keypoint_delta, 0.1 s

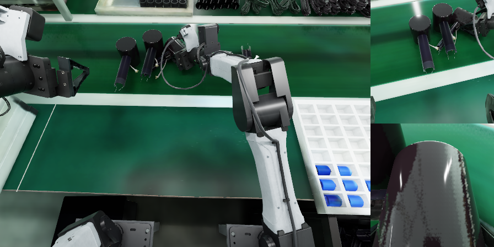R -25 535 580, -58 49 65, 76 4 65, 73. L -260 286 277, 19 62 76, 97 0 -24, 97. Camera 571, -1 89 45, 100 1 0

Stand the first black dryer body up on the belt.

R504495501531501527469498474 L500500500504500499496500501
